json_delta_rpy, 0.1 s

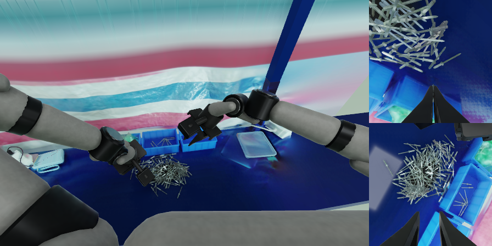R 427 46 169, -8 53 -84, 73 61 31, 22. L 417 251 52, 27 14 -95, -69 72 -9, 1. Base. Camera 63 62 618, 70 0 -71, -1 -100 0

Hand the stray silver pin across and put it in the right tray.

{"right": {"position": {"x": -0.2, "y": 5.8, "z": -1.0}, "rotation": {"roll": 2.0, "pitch": -2.5, "yaw": 2.5}, "grip": 0.23}, "left": {"position": {"x": -2.2, "y": -3.5, "z": 3.1}, "rotation": {"roll": -1.5, "pitch": -0.7, "yaw": -2.2}, "grip": 0.00}}
